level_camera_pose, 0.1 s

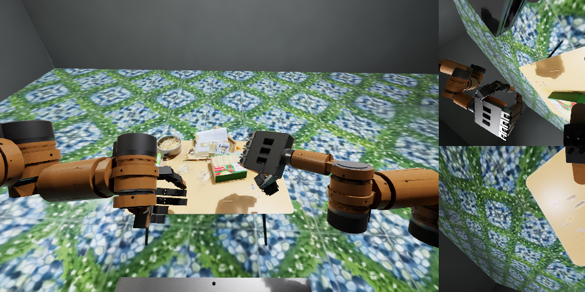R 174 547 485, 51 85 14, 27 0 -96, 25, tips -97 -80 143, -87 -102 146, -63 -118 143, -37 -90 42, -19 -109 34. L -108 575 435, 92 19 35, -18 98 -6, 25, tips -96 80 143, -86 102 144, -63 119 142, -37 91 42, -19 109 34. Base. Camera 679, 1 65 76, 100 -2 0
R544637371551585514527500404025t500500500i500500500m500500500r500500500l500500500 L473644359592519535482598494025t500500500i500500500m500500500r500500500l500500500 B500500500

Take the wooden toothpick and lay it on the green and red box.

done
